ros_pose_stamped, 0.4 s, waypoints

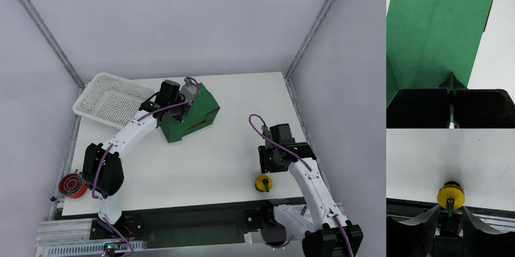R 168 -301 118, 25 0 -97, 5 -100 1, 41. L 429 10 164, 50 -56 -66, -76 -65 -3, 0. Camera -85 13 959, 48 -3 -88, -6 -100 0
right_pose: {position: {x: 0.1682, y: -0.3012, z: 0.1177}, orientation: {x: 0.991, y: 0.024, z: 0.128, w: 0.003}}
right_gripper: {position: 0.0414}
left_pose: {position: {x: 0.4290, y: 0.0102, z: 0.1642}, orientation: {x: 0.826, y: -0.386, z: 0.377, w: 0.161}}
left_gripper: {position: 0.0000}

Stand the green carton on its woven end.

right_pose: {position: {x: 0.1413, y: -0.2987, z: 0.1077}, orientation: {x: 0.996, y: 0.034, z: 0.084, w: -0.001}}
right_gripper: {position: 0.0417}
left_pose: {position: {x: 0.3891, y: 0.0146, z: 0.1402}, orientation: {x: 0.850, y: -0.386, z: 0.320, w: 0.164}}
